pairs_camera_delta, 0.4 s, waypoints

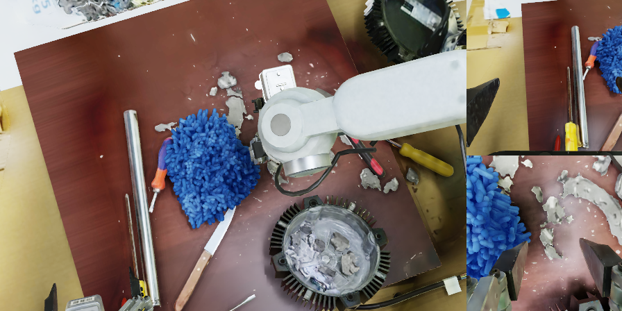R 73 -5 1169, -2 11 99, 98 -21 4, 50. L -191 164 980, -19 -60 77, 97 -21 8, 101. Camera 1194, 0 -29 -96

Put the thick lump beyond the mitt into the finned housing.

R: position x=-84 y=-127 z=+67 rotation rx=+3.7 ry=+3.4 rz=+15.1 grip=+2
